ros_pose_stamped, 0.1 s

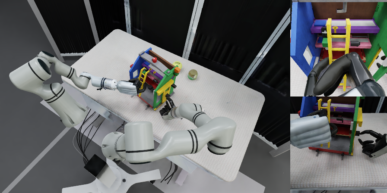R 406 -117 74, 82 57 0, 0 0 -100, 30, tips -17 96 111, -32 122 134, -29 87 77, -41 86 60, -60 81 54. L 375 38 163, 88 -14 -45, -16 -99 -1, 37, tips 18 92 115, 42 121 139, 36 84 80, 48 85 63, 64 81 53. Camera -136 -338 976, 46 31 -83, 57 -82 0
right_pose: {position: {x: 0.4061, y: -0.1170, z: 0.0745}, orientation: {x: -0.627, y: 0.328, z: -0.327, w: 0.627}}
right_gripper: {position: 0.0300}
right_thumb: {thumb_x: -0.0167, thumb_y: 0.0957, thumb_z: 0.1113}
right_index: {index_x: -0.0325, index_y: 0.1217, index_z: 0.1342}
right_middle: {middle_x: -0.0286, middle_y: 0.0868, middle_z: 0.0774}
right_ring: {ring_x: -0.0409, ring_y: 0.0862, ring_z: 0.0600}
right_little: {little_x: -0.0598, little_y: 0.0808, little_z: 0.0542}
left_pose: {position: {x: 0.3754, y: 0.0376, z: 0.1631}, orientation: {x: 0.848, y: -0.070, z: 0.524, w: 0.039}}
left_gripper: {position: 0.0366}
left_thumb: {thumb_x: 0.0181, thumb_y: 0.0918, thumb_z: 0.1154}
left_index: {index_x: 0.0420, index_y: 0.1212, index_z: 0.1393}
left_middle: {middle_x: 0.0356, middle_y: 0.0845, middle_z: 0.0805}
left_ring: {ring_x: 0.0485, ring_y: 0.0852, ring_z: 0.0632}
left_little: {little_x: 0.0640, little_y: 0.0808, little_z: 0.0530}

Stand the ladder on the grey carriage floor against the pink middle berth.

right_pose: {position: {x: 0.4061, y: -0.1170, z: 0.0745}, orientation: {x: -0.627, y: 0.328, z: -0.326, w: 0.627}}
right_gripper: {position: 0.0355}
right_thumb: {thumb_x: -0.0165, thumb_y: 0.0960, thumb_z: 0.1108}
right_index: {index_x: -0.0325, index_y: 0.1210, index_z: 0.1341}
right_middle: {middle_x: -0.0286, middle_y: 0.0868, middle_z: 0.0773}
left_pose: {position: {x: 0.3823, y: 0.0305, z: 0.1558}, orientation: {x: 0.840, y: -0.077, z: 0.535, w: 0.044}}
left_gripper: {position: 0.0000}
left_thumb: {thumb_x: 0.0181, thumb_y: 0.0917, thumb_z: 0.1155}
left_little: {little_x: 0.0641, little_y: 0.0808, little_z: 0.0531}
